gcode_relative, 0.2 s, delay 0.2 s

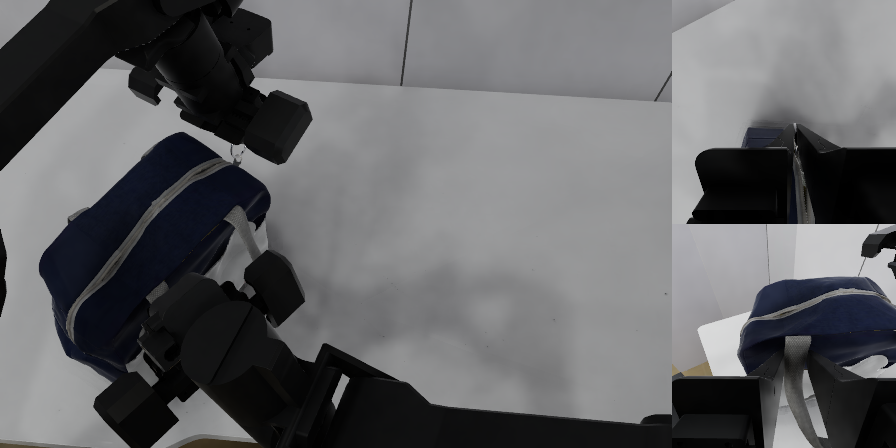R 209 118 182, 61 72 -33, 77 -64 2, 16. L 418 81 192, 27 -15 -95, -47 -88 0, 1. Camera -32 -49 673, 57 3 -82, 6 -100 0

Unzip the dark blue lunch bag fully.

T1 G91 G1 X0.0 Y0.0 Z0.0 A0.0 B0.0 C0.0 S0.0
T2 G91 G1 X-20.7 Y12.0 Z14.0 A-0.5 B-0.6 C0.1 S0.0
